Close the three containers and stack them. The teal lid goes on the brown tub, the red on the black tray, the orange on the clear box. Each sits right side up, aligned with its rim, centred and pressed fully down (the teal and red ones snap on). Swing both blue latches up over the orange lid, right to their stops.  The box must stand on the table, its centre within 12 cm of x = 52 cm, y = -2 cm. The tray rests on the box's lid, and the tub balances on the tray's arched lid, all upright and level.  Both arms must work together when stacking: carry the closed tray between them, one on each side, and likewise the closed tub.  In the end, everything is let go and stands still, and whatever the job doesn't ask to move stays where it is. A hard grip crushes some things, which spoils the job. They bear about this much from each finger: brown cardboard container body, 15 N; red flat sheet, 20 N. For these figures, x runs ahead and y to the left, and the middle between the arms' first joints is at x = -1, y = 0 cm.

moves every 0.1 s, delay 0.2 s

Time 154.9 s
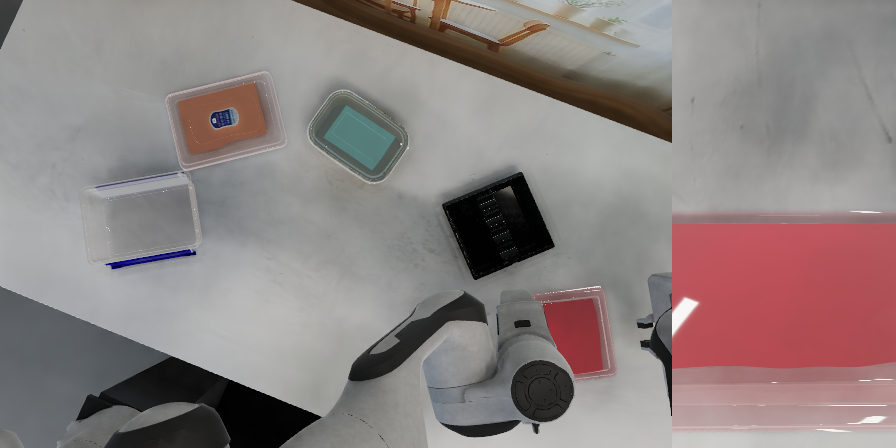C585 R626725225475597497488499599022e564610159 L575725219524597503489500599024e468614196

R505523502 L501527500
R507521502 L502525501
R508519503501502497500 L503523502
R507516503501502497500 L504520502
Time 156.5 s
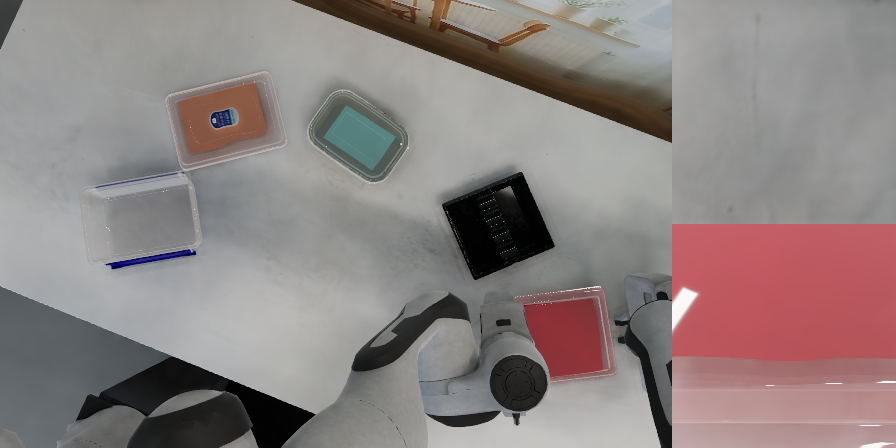C585 R625739225474596497487500599022e568618162 L573739218524597502489500599024e472621197

R506502502500502497500 L506505502
R505502502500502497500 L505504502
R505502502500502497500 L505504502
R504502502 L504504502
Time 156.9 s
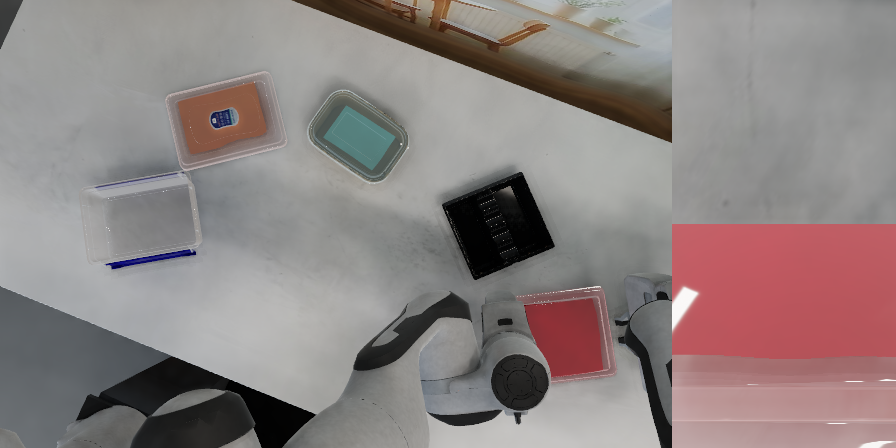C585 R625739225474597497487500599022e568618162 L573739218524597503489500599024e472621197

R504502502 L504504502
R503502502 L504504502
R503501501 L504504502
R502501501 L504504502
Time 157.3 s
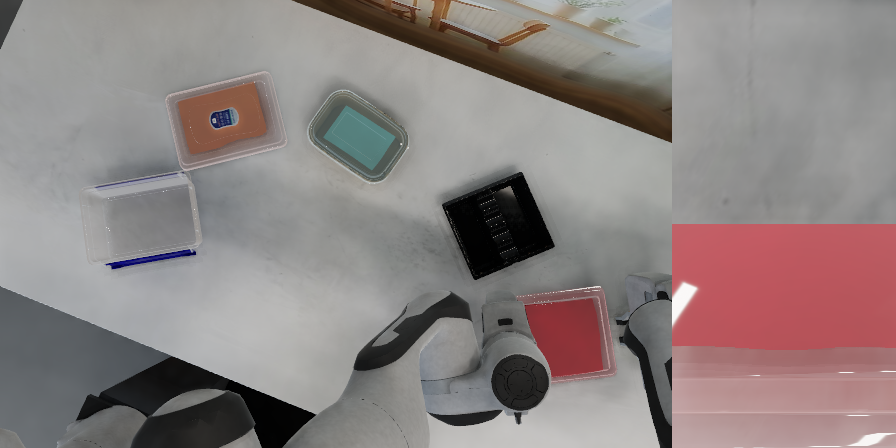C585 R626739225475597497488500599022e568618162 L574739218524597503489500599024e472621197

R502501501 L504504502
R502501501 L503503501
R502501501 L502502501
R502501501
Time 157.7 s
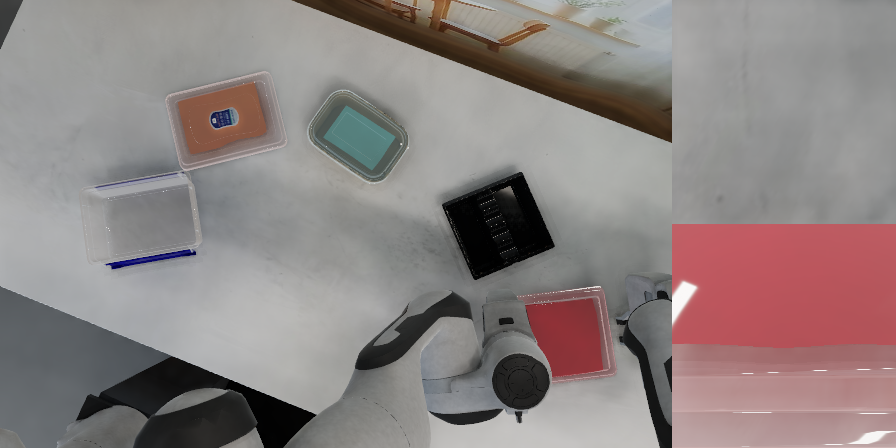C585 R626739225475597497488500599022e568618162 L574740219524597503489500599024e472622197

hold
hold
R499500500 L502500500
R497500499 L504500500
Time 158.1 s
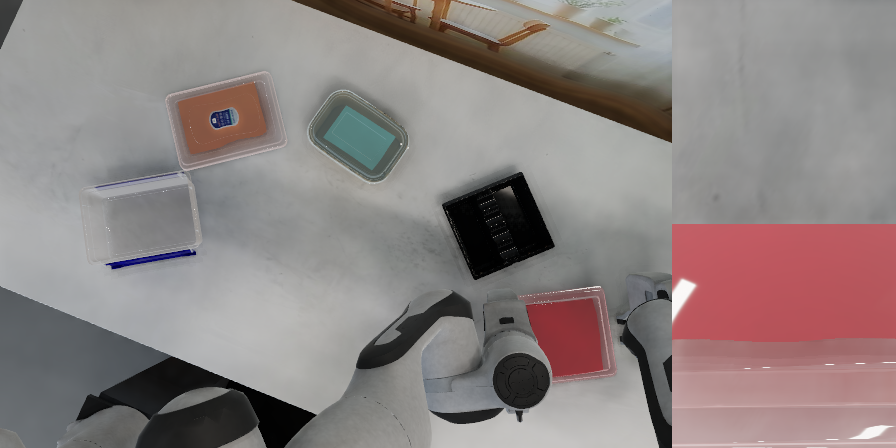C585 R626740226476597497489500599022e568618162 L575740219524597503489500599024e473623197

R495501499 L505501500
R493501498 L506501501
R491501498 L507502501
R489501497 L507502501
